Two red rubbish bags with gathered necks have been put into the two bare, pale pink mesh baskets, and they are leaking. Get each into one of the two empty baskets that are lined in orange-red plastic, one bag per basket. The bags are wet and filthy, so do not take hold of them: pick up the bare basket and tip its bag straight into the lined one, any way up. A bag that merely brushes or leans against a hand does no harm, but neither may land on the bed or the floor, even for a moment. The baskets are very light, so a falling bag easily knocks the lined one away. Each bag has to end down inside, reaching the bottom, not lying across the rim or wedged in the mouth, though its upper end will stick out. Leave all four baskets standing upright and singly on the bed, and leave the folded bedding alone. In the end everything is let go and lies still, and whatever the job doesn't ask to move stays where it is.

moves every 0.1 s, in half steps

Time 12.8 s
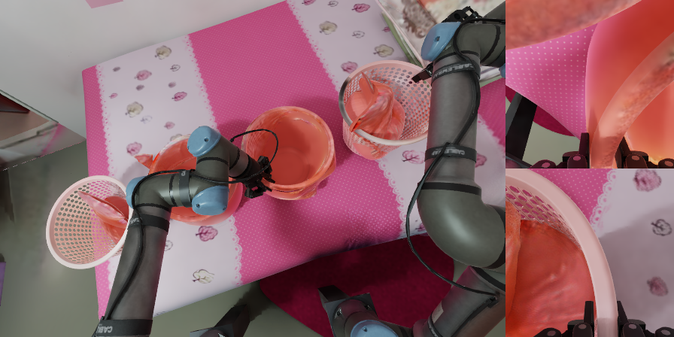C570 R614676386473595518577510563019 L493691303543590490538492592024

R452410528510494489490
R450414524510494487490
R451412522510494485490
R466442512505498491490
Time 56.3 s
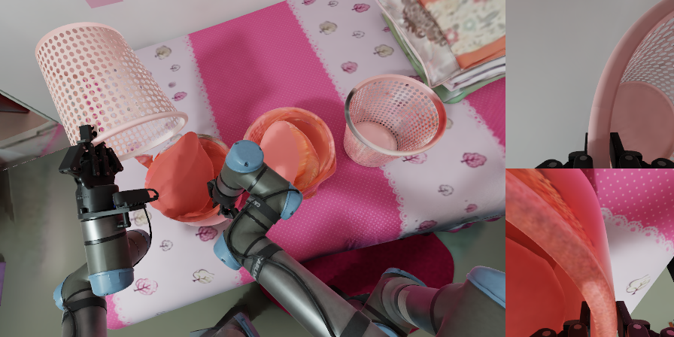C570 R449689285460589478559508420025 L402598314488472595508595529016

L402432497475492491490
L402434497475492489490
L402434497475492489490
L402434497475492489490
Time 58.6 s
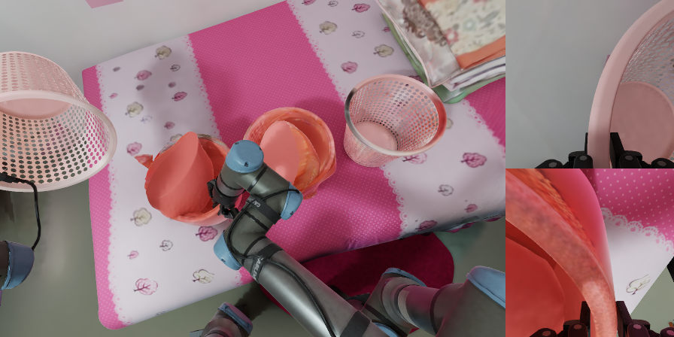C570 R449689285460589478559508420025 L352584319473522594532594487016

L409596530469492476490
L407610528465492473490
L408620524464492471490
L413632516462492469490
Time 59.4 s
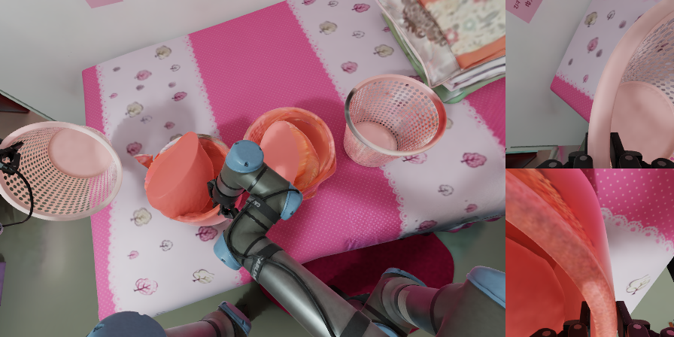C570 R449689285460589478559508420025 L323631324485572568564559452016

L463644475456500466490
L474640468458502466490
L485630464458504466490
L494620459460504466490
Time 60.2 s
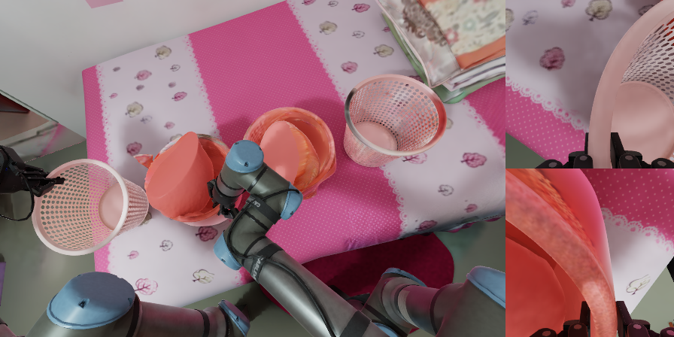C570 R449689285460589478559508420025 L320671311520594529574505433016

L513554463477506479490
L512542471482506481490
L509530479488504486490
L504520486493502493490
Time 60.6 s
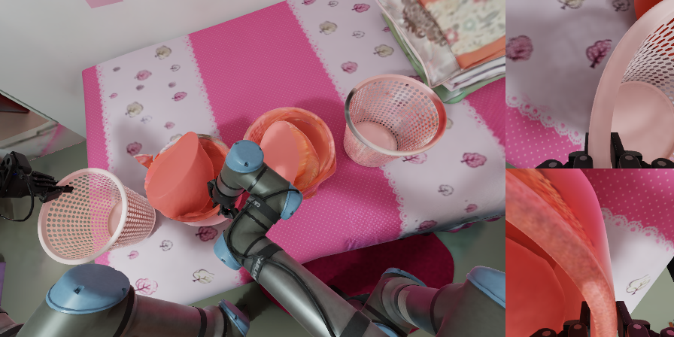C570 R449689285460589478559508420025 L322679305532593516571488431016

L501510492
L500504498
hold
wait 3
L502512500498500498490
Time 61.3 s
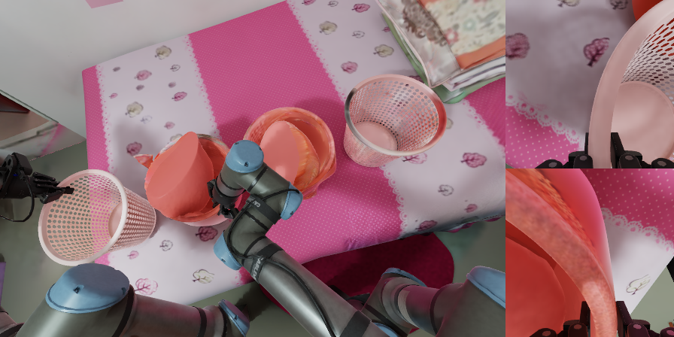C570 R449689285460589478559508420025 L322680304533593515571486431016

L502524500497500495490
L504534501495500495490
L504536501495502495490
L504528503
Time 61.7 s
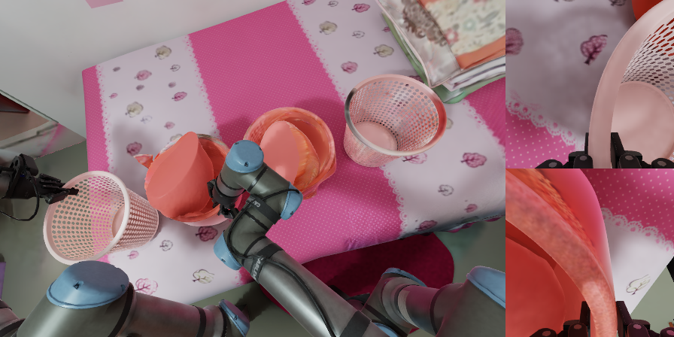C570 R449689285460589478559508420025 L323685304535593513570483431016

L502520502
L502512500
R500500500500500500513 L502510500500500500528
R500500500500500500513 L502506500500500500528
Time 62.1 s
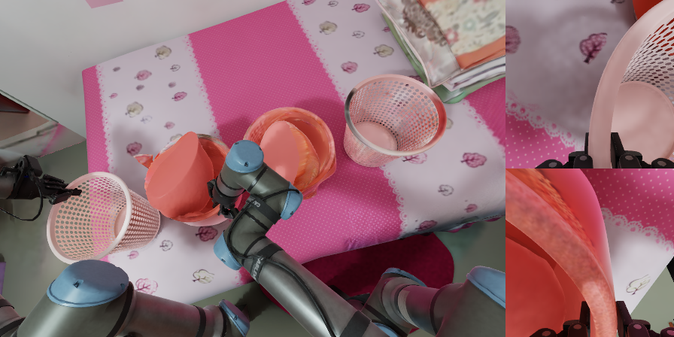C570 R449689285460589478559508420031 L323688304536593512570482431021

R500480500500500502512 L497482504500500500540
R502460498 L495460505500500500540
R510422489 L493426509500500500540
R519402480 L492412511500500500537
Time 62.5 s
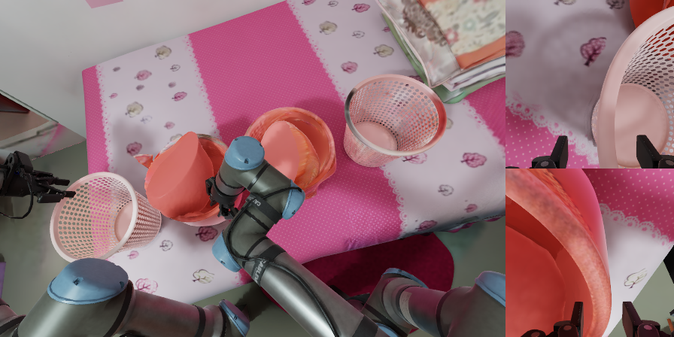C570 R451681283459589478559508420038 L322679305536593513570482431069

R526390471 L500398502500500500525
R529394466 L509400491500500500512
R529396462502500500540 L517398482
R529394462502500500540 L515398480
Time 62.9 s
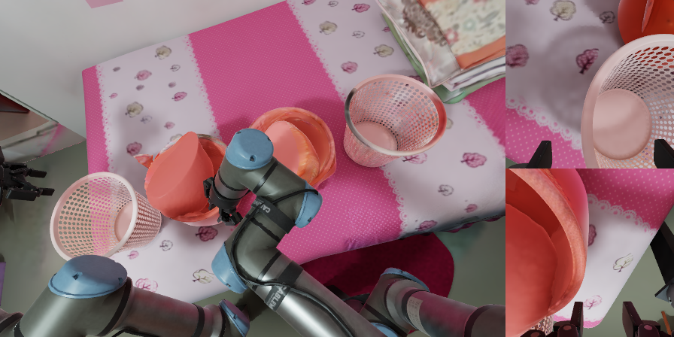C570 R455665278459589478559508420038 L323662304536593513570482431087

R519432476502500500540 L510436485
R509468491500500500536 L503476492
R500500500500500500523 L500504500
R500500500500500500510
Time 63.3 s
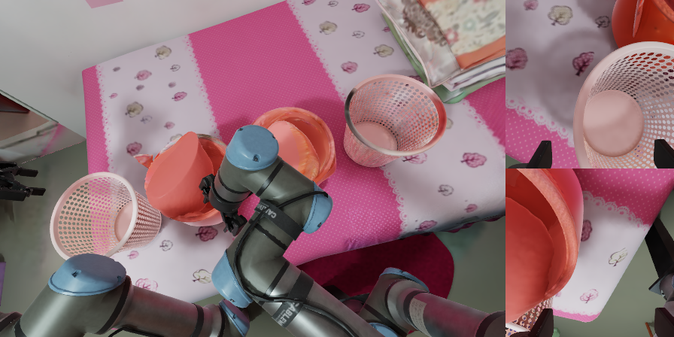C570 R458656275459589478560508420087 L324655302536593512570482431087

hold
hold
hold
hold
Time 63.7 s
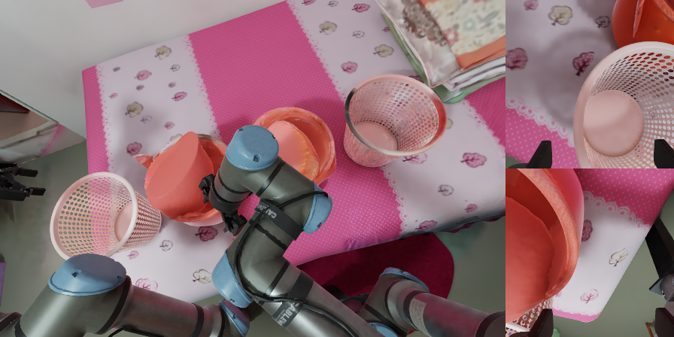C570 R457656275459589479560508420087 L324655302536593512570482431087

hold
hold
hold
hold
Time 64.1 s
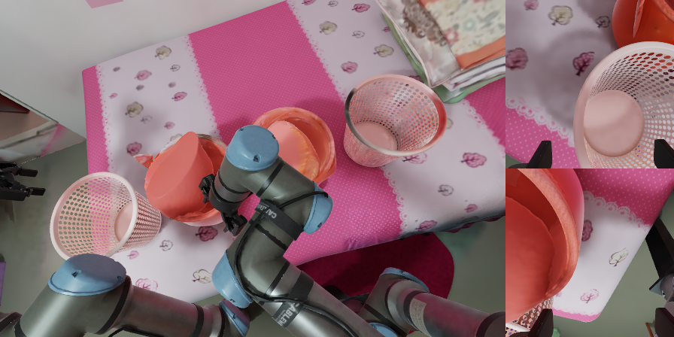C570 R458656275459589479560508420087 L324655303536593513570482431087

hold
hold
hold
hold
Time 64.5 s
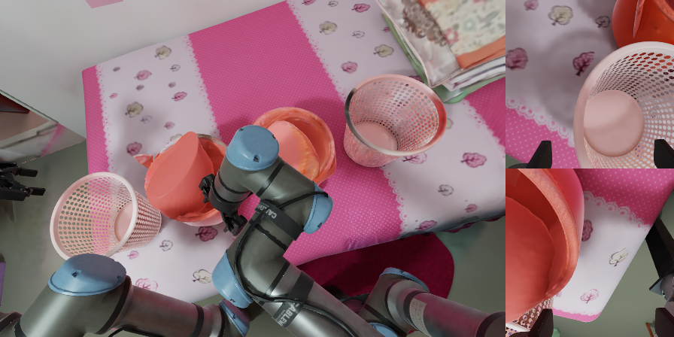C570 R458656275459589479560508420087 L324654303536593513570482431087

done
